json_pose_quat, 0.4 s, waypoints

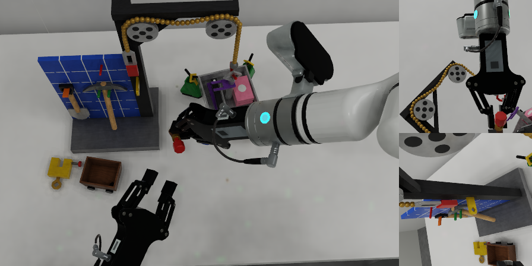R 365 64 197, 25 71 -66, -23 -62 -75, 11. L 286 100 190, 89 -45 10, -23 -62 -75, 32. Camera 102 53 794, 39 -2 -92, -6 -100 0
{"right": {"position": [0.365, 0.064, 0.197], "rotation": [0.406, -0.898, 0.159, -0.067], "gripper": 0.011}, "left": {"position": [0.286, 0.100, 0.190], "rotation": [0.140, -0.527, 0.412, -0.730], "gripper": 0.032}}

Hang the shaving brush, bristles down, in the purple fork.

{"right": {"position": [0.368, 0.063, 0.198], "rotation": [0.405, -0.897, 0.160, -0.067], "gripper": 0.000}, "left": {"position": [0.293, 0.094, 0.193], "rotation": [0.142, -0.523, 0.416, -0.730]}}
